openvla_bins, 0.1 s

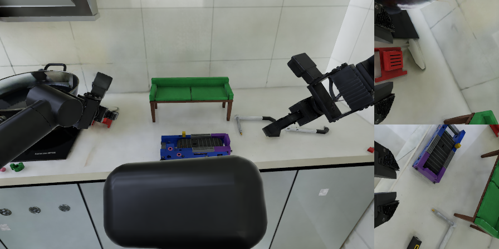R 252 12 693, -36 36 86, 82 -32 48, 22. L -333 -60 911, -15 -10 98, 91 39 17, 62. Camera 562, 0 -83 -55

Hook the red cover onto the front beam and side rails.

128 128 128 128 128 128 70 124 128 132 129 122 126 195
